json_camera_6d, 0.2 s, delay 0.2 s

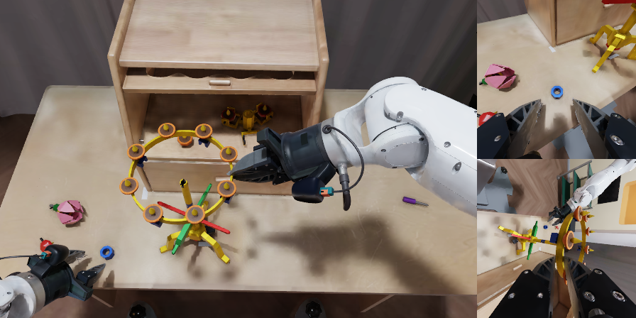R -6 25 611, -81 31 51, -59 -44 -68, 13. L -324 225 807, 32 -9 94, 88 40 -26, 55. Camera 861, 0 -52 -85
{"right": {"position": [-0.006, 0.025, 0.611], "rotation": [-0.014, 0.845, -0.535, -0.592, -0.438, -0.676], "gripper": 0.013}, "left": {"position": [-0.324, 0.225, 0.807], "rotation": [0.358, -0.911, -0.206, 0.879, 0.403, -0.257], "gripper": 0.055}}

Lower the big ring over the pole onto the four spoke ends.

{"right": {"position": [-0.007, 0.047, 0.650], "rotation": [-0.015, 0.845, -0.535, -0.588, -0.440, -0.679], "gripper": 0.000}, "left": {"position": [-0.324, 0.225, 0.807], "rotation": [0.358, -0.911, -0.205, 0.879, 0.403, -0.256], "gripper": 0.055}}
